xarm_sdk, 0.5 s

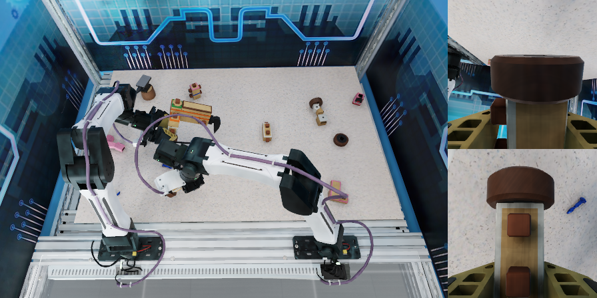R 189 130 116, 17 24 -96, 85 46 26, 31. L 343 175 158, -4 -84 -55, 99 6 -15, 42. Camera -165 -2 933, 49 1 -87, -1 -100 -2
right.set_servo_cartesian([188.8, 129.6, 116.1, 164.5, -7.3, 120.2])
right.set_gripper_position(285)
left.set_servo_cartesian([342.9, 174.8, 157.8, -164.2, 55.3, 106.5])
left.set_gripper_position(385)

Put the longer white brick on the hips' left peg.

right.set_servo_cartesian([204.4, 65.2, 175.0, 157.1, 18.7, 129.7])
right.set_gripper_position(165)
left.set_servo_cartesian([343.0, 174.8, 157.8, -164.4, 55.3, 106.3])
left.set_gripper_position(268)
